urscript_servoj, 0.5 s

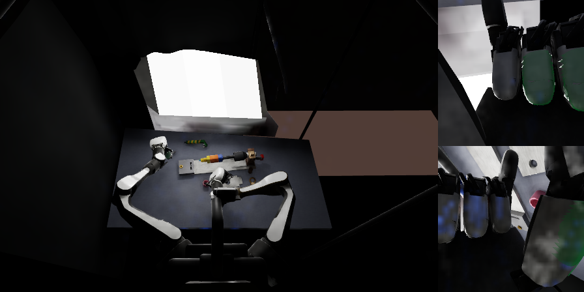R joints -22 -100 48 -78 -90 -2, 345 -31 73, -2 -20 -98, -98 -17 5, 37, tips 29 105 71, 32 42 75, 19 75 5, 35 73 -7, 50 72 -24. L joints 35 -62 84 88 31 -62, 563 317 62, 36 -56 -74, 86 50 5, 42, tips 38 -112 67, 38 -44 70, 19 -76 8, 34 -74 -5, 46 -74 -24. Camera -182 24 1294, 54 -1 -84, 0 -100 1
servoj([-0.3891, -1.7521, 0.8320, -1.3624, -1.5699, -0.0268]) # right
rq_move(156) # right
set_thumb([0.029, 0.105, 0.071]) # right
set_index([0.032, 0.042, 0.075]) # right
set_middle([0.019, 0.075, 0.005]) # right
set_ring([0.035, 0.073, -0.007]) # right
set_little([0.050, 0.072, -0.024]) # right
servoj([0.6101, -1.0756, 1.4667, 1.5308, 0.5431, -1.0905]) # left
rq_move(143) # left
set_thumb([0.038, -0.112, 0.067]) # left
set_index([0.038, -0.044, 0.070]) # left
set_middle([0.019, -0.076, 0.008]) # left
set_ring([0.034, -0.074, -0.005]) # left
set_little([0.046, -0.074, -0.024]) # left

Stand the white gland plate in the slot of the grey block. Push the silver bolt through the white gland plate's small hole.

servoj([-0.4761, -1.8091, 0.8354, -1.4715, -1.6226, -0.0111]) # right
rq_move(164) # right
set_thumb([0.029, 0.106, 0.071]) # right
set_index([0.032, 0.041, 0.076]) # right
servoj([0.5971, -1.1751, 1.6098, 1.4108, 0.5107, -0.9673]) # left
rq_move(152) # left
